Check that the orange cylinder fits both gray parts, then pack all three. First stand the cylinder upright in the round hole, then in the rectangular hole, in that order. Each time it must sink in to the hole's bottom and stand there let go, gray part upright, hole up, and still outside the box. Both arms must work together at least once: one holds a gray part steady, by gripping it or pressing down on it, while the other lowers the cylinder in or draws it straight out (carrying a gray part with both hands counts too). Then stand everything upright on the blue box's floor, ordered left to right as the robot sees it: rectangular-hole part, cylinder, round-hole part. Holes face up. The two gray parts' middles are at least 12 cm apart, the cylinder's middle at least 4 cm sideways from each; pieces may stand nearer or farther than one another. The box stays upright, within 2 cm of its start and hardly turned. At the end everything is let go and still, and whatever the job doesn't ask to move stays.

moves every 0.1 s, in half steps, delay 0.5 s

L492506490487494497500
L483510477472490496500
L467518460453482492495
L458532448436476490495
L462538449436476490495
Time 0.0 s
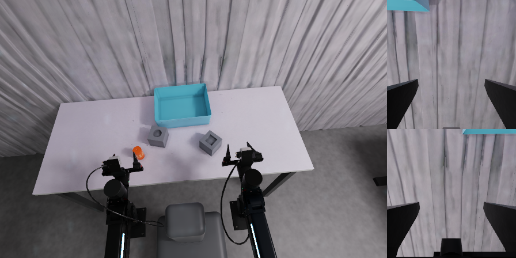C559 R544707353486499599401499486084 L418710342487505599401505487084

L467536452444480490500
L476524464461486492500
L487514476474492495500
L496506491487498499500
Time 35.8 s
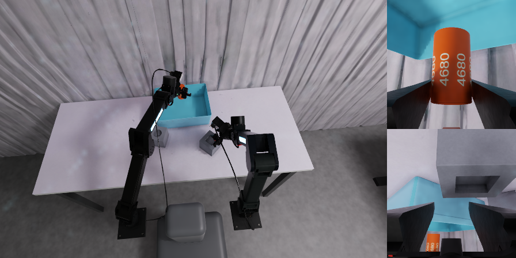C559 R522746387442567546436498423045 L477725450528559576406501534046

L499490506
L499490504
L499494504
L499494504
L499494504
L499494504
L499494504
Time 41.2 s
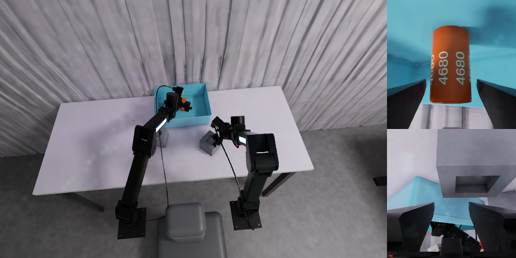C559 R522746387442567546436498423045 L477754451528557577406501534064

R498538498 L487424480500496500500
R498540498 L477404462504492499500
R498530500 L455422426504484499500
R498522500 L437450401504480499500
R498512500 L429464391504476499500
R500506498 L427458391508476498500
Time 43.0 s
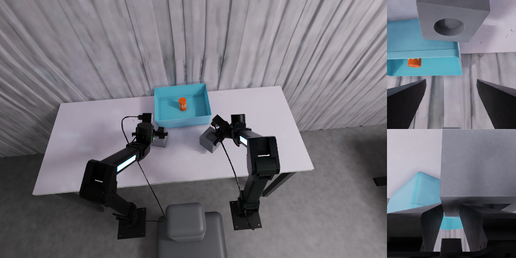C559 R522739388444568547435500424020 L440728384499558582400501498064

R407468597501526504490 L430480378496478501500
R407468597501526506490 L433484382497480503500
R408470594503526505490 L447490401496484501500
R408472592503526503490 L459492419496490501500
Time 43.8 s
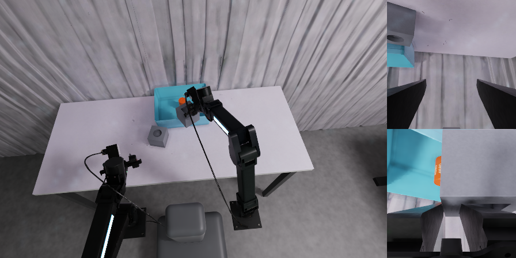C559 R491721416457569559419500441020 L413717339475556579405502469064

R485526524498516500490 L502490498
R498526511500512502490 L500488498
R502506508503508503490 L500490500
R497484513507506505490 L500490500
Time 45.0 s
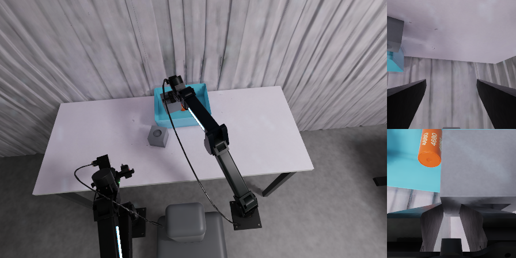C559 R470724436472570565408500460020 L408717328472559576406501465064

R496488509505502505490 L498488500
R496488509507502505490 L498490500
R496488509505502503490 L500488500
R494478511507502505490 L500488500
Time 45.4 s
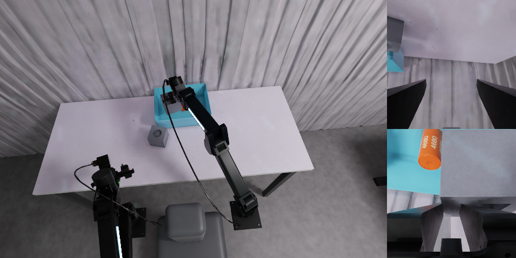C559 R470724436472571565408500460020 L408717328472559576406501465064

R494480510507502505490 L500488500
R497490507505502503490 L498490500
R496486509507502505490 L498490500
R496484509507502505490 L498488500
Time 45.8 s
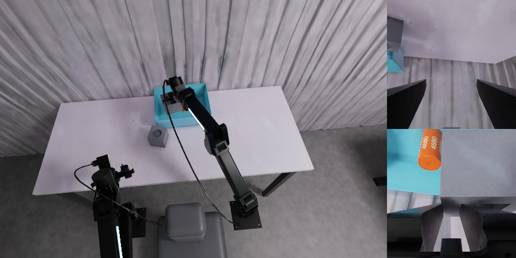C559 R471725435472571565408500460020 L408717328472559576406501465064

R494478511507502505490 L500488500
R494474511510502506490 L500490500
R496480511507502505490 L500490500
R498488509505502503490 L500488500
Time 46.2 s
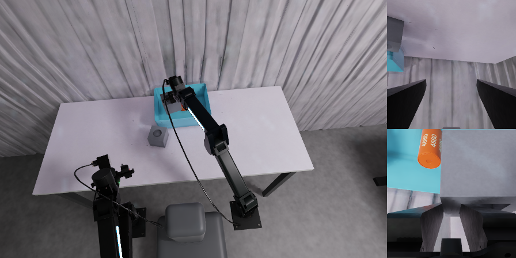C559 R470725435472571565408500460020 L408717328472559576406501465064

R496484509507502505490 L500488500
R496490509505502505490 L498488500
R496484511507502505490 L498490500
R494478511507502505490 L498490500
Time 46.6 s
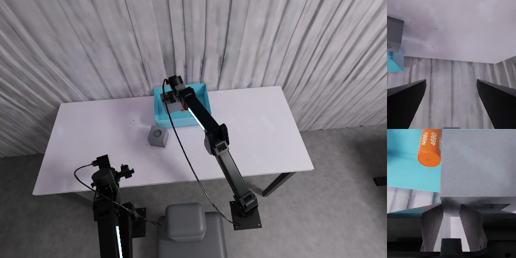C559 R470724436472570565408500460020 L408717328472559576406501465064

R496482511507502505490 L498490500
R496486509507502505490 L498488500
R496488509505502503490 L498488500
R496478511507502505490 L498490500
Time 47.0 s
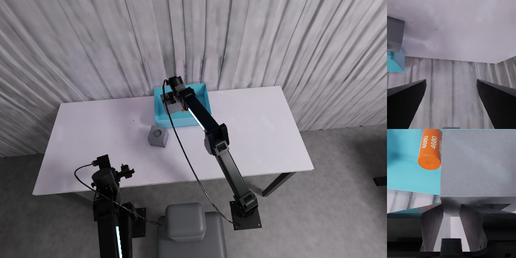C559 R470725435472571565408500460020 L408717328473559576406501465064

R496480511507502505490 L500490500
R496488509505502503490 L500490500
R496486509507502505490 L500492500
R496488509507502505490 L498492500
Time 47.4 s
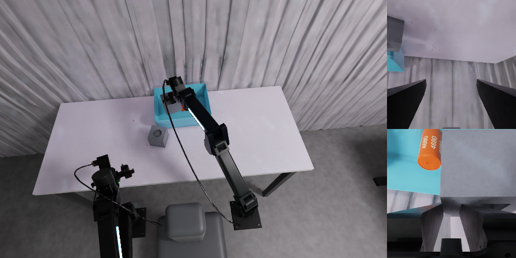C559 R470725435472571565408500460020 L408717328472559576406501465064

R496486509507502505490 L498492500
R494476511507502505490 L498492500
R494476511507502505490 L498492500
R496482511507502505490 L498492500
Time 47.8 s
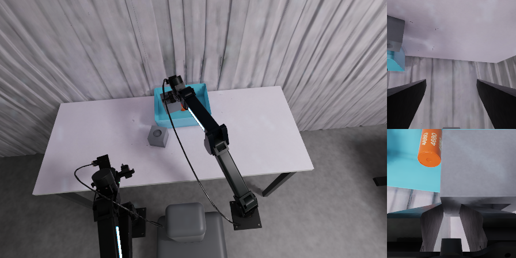C559 R470724436472570565408500460020 L408717328473558576406501466064

R498494509505502503490 L498492500
R498490509505502503490 L498492500
R496484511507502505490 L498492500
R496484511507502505490 L500492500
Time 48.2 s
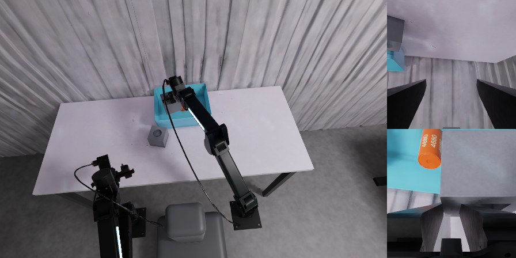C559 R470724436472570565408500460020 L408717328472558576406501465064

R496484509507502505490 L500494500
R496482511507502505490
R496480511507502505490
R496478511507502505490
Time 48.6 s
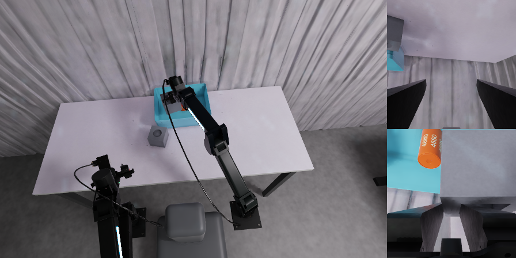C559 R470724436472571565408500460020 L408716328472558576406501465064

R496482509507502505490
R496486509507502505490
R496486509507502505490
R494478511507502505490
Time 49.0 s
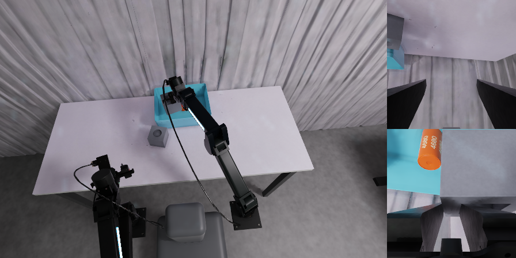C559 R470725435472571565408500460020 L408716328472557577406501465064

R494472511509502504490
R496478511507502505490
R498488509505502503490
R496486509505502505490
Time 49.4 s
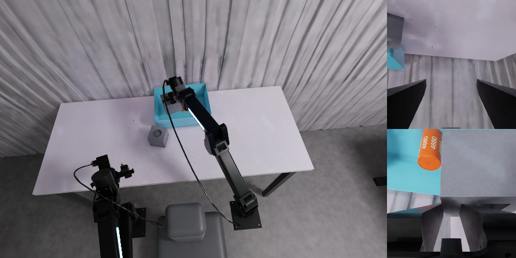C559 R470726435472571565408500460020 L408716328472557577406501465064

R496488511507502505490
R496490511505502505490
R496486509505502505490
R496482511507502505490
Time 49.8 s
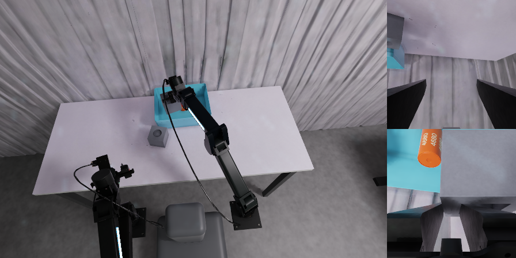C559 R470724436472570565408500460020 L408715328472557577406501465064

R496486511507502505490
R496486511507502505490
R496482511507502505490
R496478511507502505490
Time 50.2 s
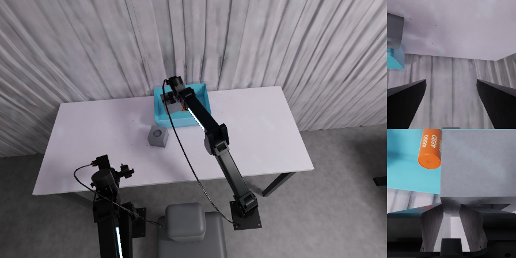C559 R470724435472571565408500460020 L408715328472557577406501465064

R496478511507502505490
R496480511507502505490
R496486509505502505490
R498488509505502505490
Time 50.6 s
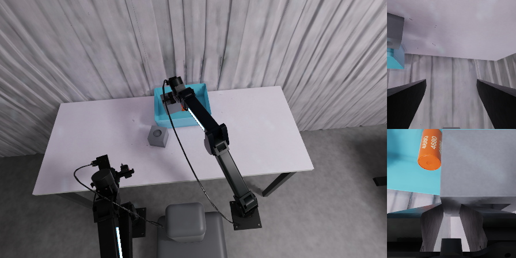C559 R470725435472571565408500460020 L408715328472557577406501465064

R496512509505502505490
R496536509507502505490
R494562511507502505490
R493576516510502506490
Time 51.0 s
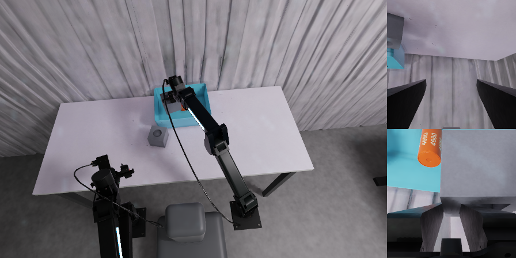C559 R470724436472570565408500460020 L408715328472557577406501465064

R491564516511502506490
R491550516512502508490
R491534516510502508490
R491530516510500506490
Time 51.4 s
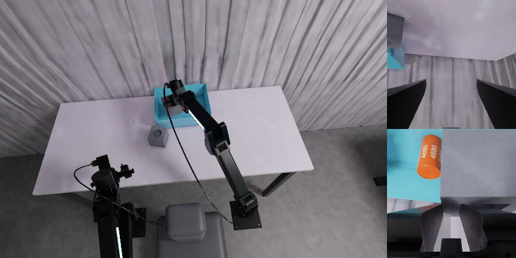C559 R471733435473572564408500461020 L408715328472557577406501465064

R493524514507500505490
R493520514507502505490
R494510511507502505490
R496510509
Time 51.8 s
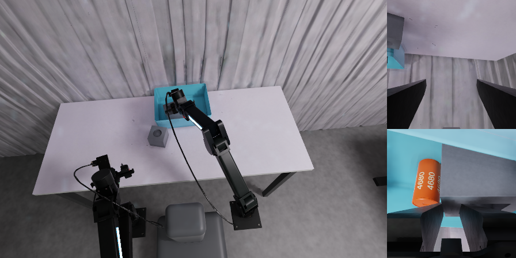C559 R471748434472571565408500461020 L408715328472557577406501465064

R497508507502500502517
R499508504502500502517
R500508502500500500513
R500510502
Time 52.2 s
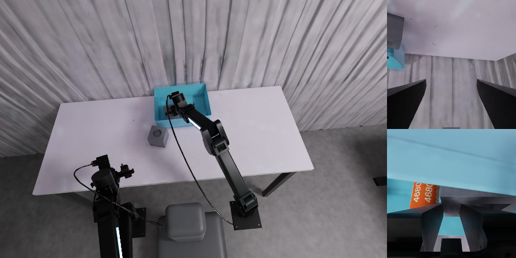C559 R470752435471569566408500461020 L408715328472557577406501465064

R502510502
R502510502
R502512500
R502512500
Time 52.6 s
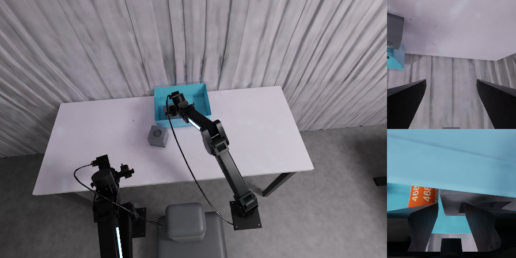C559 R470753436471568568408499461035 L408715328472557577406501465064

R502512500
R502512500
R502512500
R502512500
R502512500
R502512500
R502512500
R502510502
R500510502
R502510502
R502508500
R502508500
R502506502
R500504502
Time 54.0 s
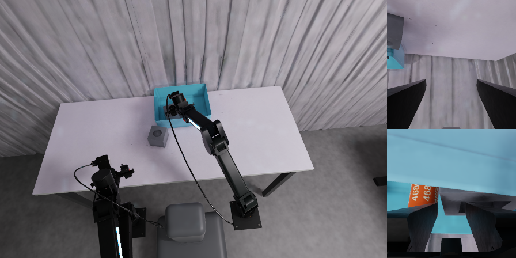C559 R470752436471568567408499461035 L408715328472557577406501465064

R500506502
R500504502
R500504502
R500506502
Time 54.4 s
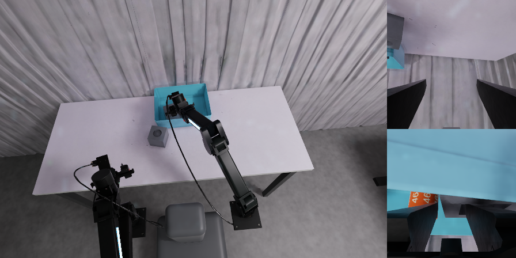C559 R470753436471568567408500461035 L408715328472557577406501465064

R502506502
R502508500
R502508500
R502506502
R500506502
R500506502
R500482502
R500460502
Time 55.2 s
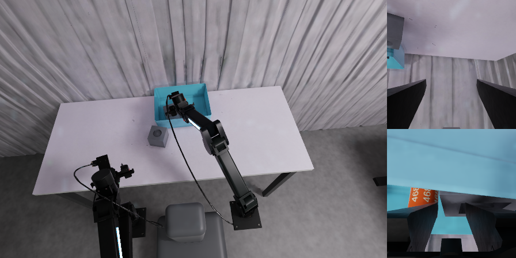C559 R470753436471568567408499461035 L408715328472557577406501465064

R496430493500490500500
R490406484500480500500
R468434448500458498500
R450478413497444497500
R432514386495434495505
R421518376497434497505
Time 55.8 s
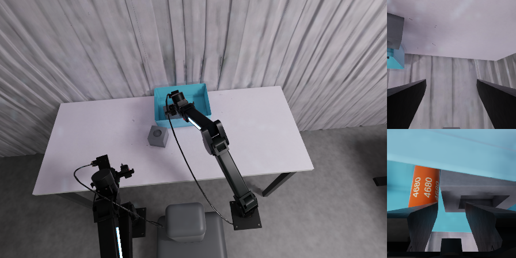C559 R470749436471569566408500460035 L408715328472557577406501465064

R419508377500434498505
R422504380502436498500
R429506385500440498500
R434510386498442498500
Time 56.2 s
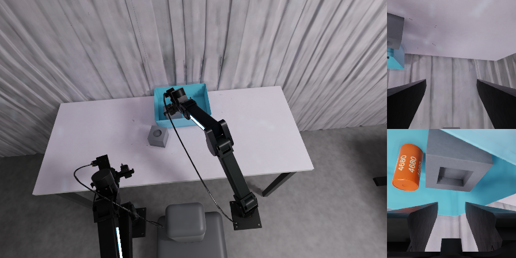C559 R464739424455570555422499437036 L408715328472557577406501465064

R449512407498452498500
R461516425498460498500
R479520460498478498500
R492528481498492500500
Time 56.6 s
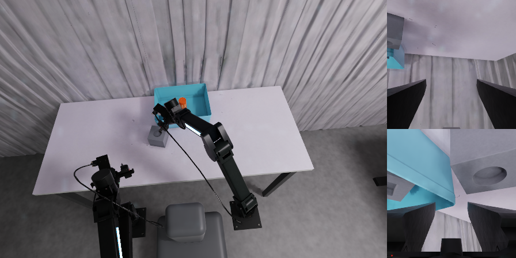C559 R450741400439573531454499411042 L408715328472557577406501465064

R499522494
R498510498
R498504500
R498504498
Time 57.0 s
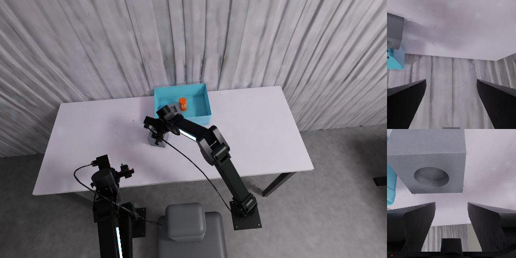C559 R441743384433573512481498402042 L408715328472557577406501465064

R498504498
R498504498
R500504498
R500504498
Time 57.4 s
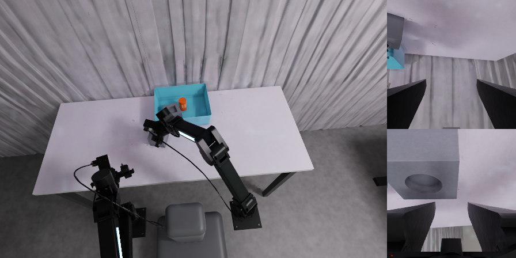C559 R441746383433574511482498402042 L408715328472557577406501465064

R498504498
R498504498
R500504498
R500504498
R498504498
R498504498
R498504498
R498504498
R498504498
R498504498
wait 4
R502514500500500500506
R502528502500500500506
R502538500
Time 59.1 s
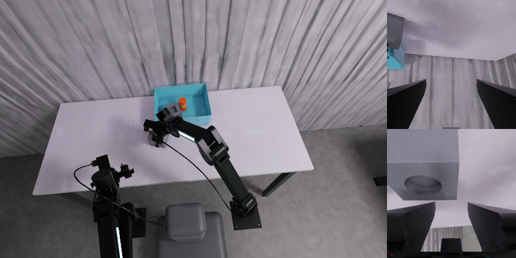C559 R440746383433573510482498402042 L408715328472557577406501465064

R504540499
R502530502
R500522502
R500512502
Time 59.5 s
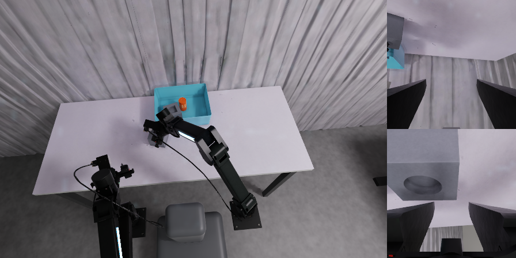C559 R440748383432573510483498402046 L408715328472557577406501465064

R502506500
R502502500500500500460
R504502499500500498460
R503504497500500498468
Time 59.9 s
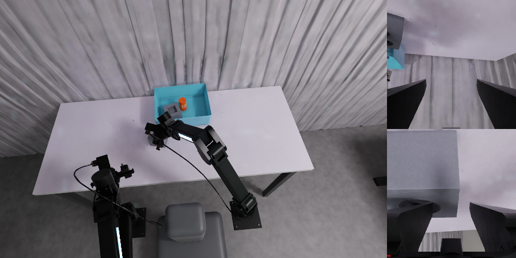C559 R441754382433573510483497402047 L408715328472557577406501465064

R505504497498500498475
R503504497498500498475
R503504497498500498475
R508480492
